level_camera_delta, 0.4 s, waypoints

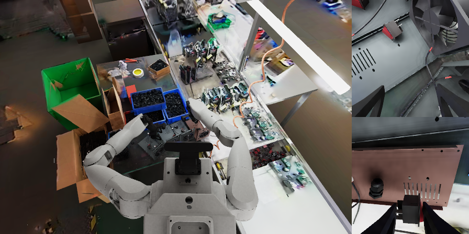R 128 1416 887, 19 98 -10, -35 16 92, 33. L -146 1390 742, 51 85 -15, -7 -14 -99, 66. Camera 1475, -2 84 55, 100 2 0

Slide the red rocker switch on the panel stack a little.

R494522494500500500467 L548510519500464495501
